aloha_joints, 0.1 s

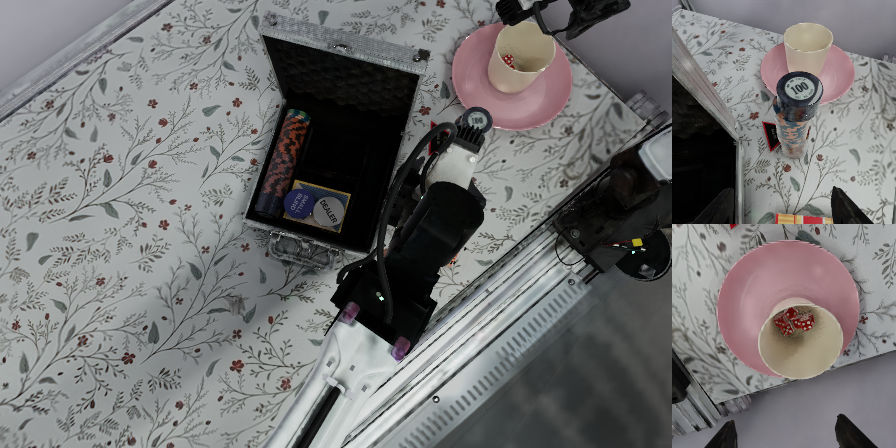R joints -8 85 80 -86 0 -80, 240 -438 191, -1 -1 -100, 95 -32 -1, 58. L joints -74 121 92 -5 -8 -5, 180 -170 164, 36 -76 -54, -91 -42 -2, 60. Camera 107 62 767, 18 -14 -97, -65 -76 -1
[-1.295, 2.107, 1.601, -0.082, -0.146, -0.091, 0.63, -0.139, 1.481, 1.390, -1.500, 0.005, -1.396, 0.61]

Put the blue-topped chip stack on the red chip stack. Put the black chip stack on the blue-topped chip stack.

[-1.316, 1.987, 1.489, -0.039, -0.168, -0.110, 0.63, -0.139, 1.481, 1.390, -1.500, 0.005, -1.396, 0.62]
